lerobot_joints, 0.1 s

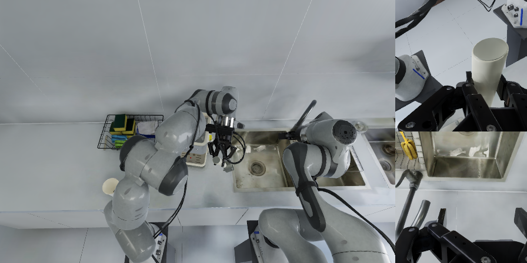R joints -4 -64 -7 -161 -3 126 -8, 349 -364 395, 50 0 -87, -2 100 -1, 88. L joints -51 20 14 -96 -26 67 -2, 273 -52 290, -78 16 -61, 40 87 -28, 32. Camera -135 48 1194, 54 0 -84, -2 -100 -1
{"right_j1.pos": -3.7, "right_j2.pos": -64.0, "right_j3.pos": -7.2, "right_j4.pos": -160.8, "right_j5.pos": -3.3, "right_j6.pos": 126.5, "right_j7.pos": -7.6, "right_grip.pos": 100, "left_j1.pos": -50.7, "left_j2.pos": 19.5, "left_j3.pos": 14.0, "left_j4.pos": -96.5, "left_j5.pos": -25.7, "left_j6.pos": 66.5, "left_j7.pos": -1.6, "left_grip.pos": 36}

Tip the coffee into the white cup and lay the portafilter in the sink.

{"right_j1.pos": -3.7, "right_j2.pos": -64.0, "right_j3.pos": -7.2, "right_j4.pos": -160.8, "right_j5.pos": -3.3, "right_j6.pos": 126.5, "right_j7.pos": -7.6, "right_grip.pos": 100, "left_j1.pos": -50.7, "left_j2.pos": 22.5, "left_j3.pos": 13.3, "left_j4.pos": -92.4, "left_j5.pos": -28.0, "left_j6.pos": 66.9, "left_j7.pos": -3.8, "left_grip.pos": 0}
